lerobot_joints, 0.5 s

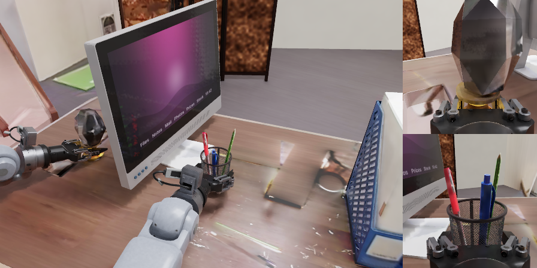R joints -55 65 11 95 28 -16 1, 641 -179 62, 94 23 -25, 23 -97 0, 81. L joints 76 -66 -23 -104 -21 12 -4, 540 219 22, 94 -18 -28, -19 -98 0, 44. Camera 53 -554 637, 67 50 -55, 59 -80 0
{"right_j1.pos": -55.1, "right_j2.pos": 64.5, "right_j3.pos": 11.4, "right_j4.pos": 94.6, "right_j5.pos": 27.9, "right_j6.pos": -16.3, "right_j7.pos": 1.5, "right_grip.pos": 91, "left_j1.pos": 76.1, "left_j2.pos": -65.8, "left_j3.pos": -22.6, "left_j4.pos": -104.3, "left_j5.pos": -21.2, "left_j6.pos": 11.8, "left_j7.pos": -3.6, "left_grip.pos": 50}

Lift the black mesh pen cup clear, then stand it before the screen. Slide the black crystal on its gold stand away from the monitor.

{"right_j1.pos": -61.9, "right_j2.pos": 62.1, "right_j3.pos": 13.4, "right_j4.pos": 101.1, "right_j5.pos": 28.4, "right_j6.pos": -15.6, "right_j7.pos": 2.2, "right_grip.pos": 84, "left_j1.pos": 84.7, "left_j2.pos": -63.8, "left_j3.pos": -30.2, "left_j4.pos": -108.9, "left_j5.pos": -24.1, "left_j6.pos": 8.0, "left_j7.pos": -3.9, "left_grip.pos": 0}
